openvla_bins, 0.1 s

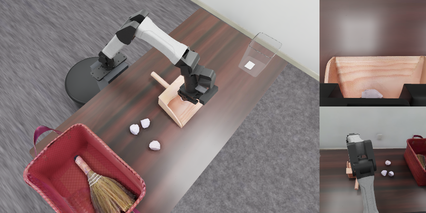R 120 -46 1046, 17 58 80, -68 65 -33, 31. Camera 959, 1 -45 -89

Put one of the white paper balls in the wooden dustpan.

128 129 130 128 126 128 92
